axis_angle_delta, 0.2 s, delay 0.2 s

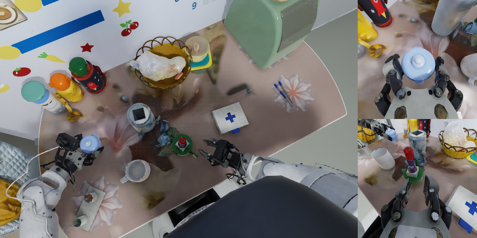R 256 -152 118, 82 49 -30, 50 -87 -4, 35. L 501 198 76, 43 -73 -53, -86 -52 2, 83. Camera 213 -20 914, 22 -14 -97, -54 -84 0

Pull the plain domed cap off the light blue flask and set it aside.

right position: -3.7 1.8 -3.3; rotation: -0.33 0.33 -0.89 10.0; gripper: 3.4
left position: 0.5 2.2 -2.0; rotation: 0.54 0.25 -0.80 0.1; gripper: 5.5
